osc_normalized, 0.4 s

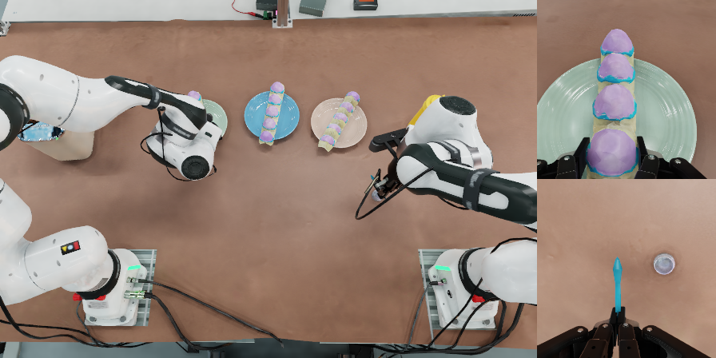R 210 -276 151, -24 15 -96, 35 -91 -23, 4. L 465 289 36, 65 17 -74, 25 -97 0, 53. Camera -42 33 1046, 32 2 -95, 0 -100 -2

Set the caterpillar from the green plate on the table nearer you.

[0.000, 0.000, 0.000, 0.000, 0.000, 0.000, 1.00, 0.003, -0.002, 0.000, 0.000, 0.000, 0.000, -0.18]
